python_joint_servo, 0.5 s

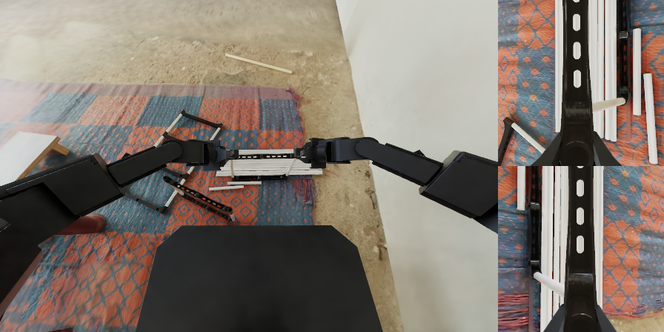R joints -39 45 66 -89 -7 31 21, 554 -171 262, 43 44 -79, 88 1 48, 18. L joints 38 -38 -67 91 10 -28 -33, 547 113 260, 44 -42 -80, -88 -1 -48, 18. Torso joints 317. Base. Camera 217 24 771, 49 0 -87, 0 -100 0
right.servo_j([-0.677, 0.781, 1.156, -1.555, -0.128, 0.541, 0.374])
right.gripper.move(0.018)
left.servo_j([0.666, -0.663, -1.167, 1.590, 0.169, -0.493, -0.571])
left.gripper.move(0.018)
torso.move(0.317)
base.move(0.000, 0.000, 0.000)

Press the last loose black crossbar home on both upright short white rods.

right.servo_j([-0.668, 0.749, 1.174, -1.494, -0.106, 0.541, 0.340])
right.gripper.move(0.000)
left.servo_j([0.648, -0.645, -1.180, 1.536, 0.153, -0.485, -0.537])
left.gripper.move(0.000)
